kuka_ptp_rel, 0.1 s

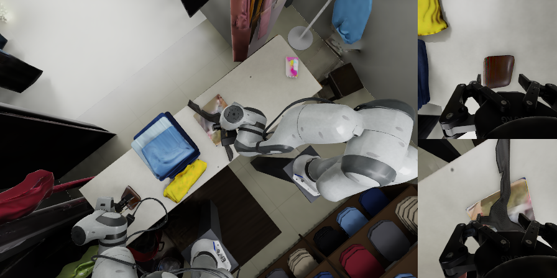R joints -2 15 25 -140 -14 153 62, 442 -150 64, 0 0 -100, 44 90 0, 87. L joints -7 18 26 -138 -33 148 39, 460 493 51, 2 -16 -99, -13 98 -16, 87. Camera 385 9 1129, 6 -4 -100, -63 -78 0

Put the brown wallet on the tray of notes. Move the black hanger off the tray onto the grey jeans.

R: PTP_REL {A1 0.46, A2 0.78, A3 -0.49, A4 0.09, A5 -0.74, A6 0.56, A7 0.50}
R: GRIP(71.6)
L: PTP_REL {A1 0.83, A2 1.69, A3 -1.04, A4 0.89, A5 -1.38, A6 0.46, A7 1.26}
L: GRIP(87.6)
